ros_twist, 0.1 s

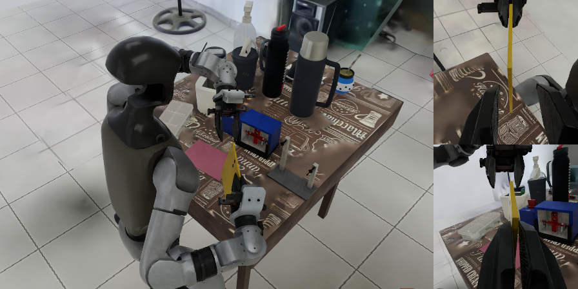R 140 -162 192, 51 84 16, 85 -48 -21, 4. L 190 -65 218, -47 -70 -54, -87 46 17, 30. Camera -240 -574 864, 43 56 -71, 79 -61 0

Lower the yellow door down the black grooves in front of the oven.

right_twist: {linear: {x: 0.001, y: 0.012, z: 0.017}, angular: {x: -0.03, y: -0.08, z: 0.04}}
right_gripper: {position: 0.000}
left_twist: {linear: {x: 0.000, y: 0.000, z: 0.000}, angular: {x: 0.00, y: 0.00, z: 0.00}}
left_gripper: {position: 0.030}
